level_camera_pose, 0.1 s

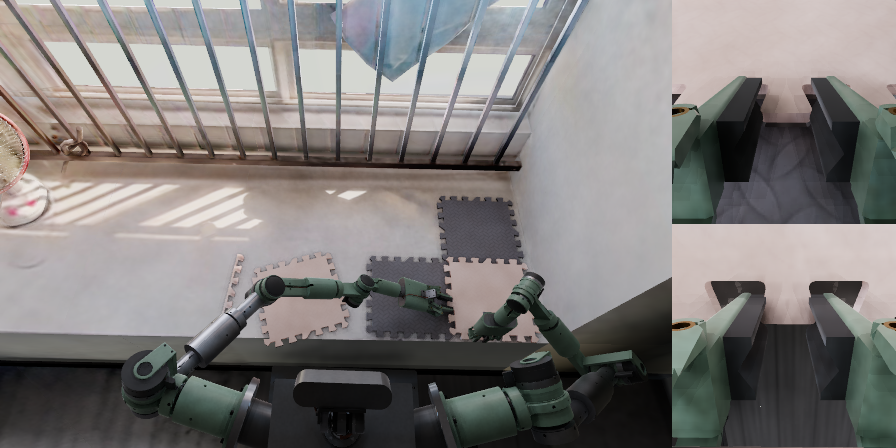R 459 1351 357, -1 100 0, 100 1 -5, 20. L 367 1350 475, 87 49 -4, -5 0 -100, 24. Camera 1380, -1 86 51, 100 1 0
R615838339499600500600501495020 L592837369587549496495500400024

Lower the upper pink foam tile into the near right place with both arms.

R615838339500600499600500495000 L592838368587549495495498400000
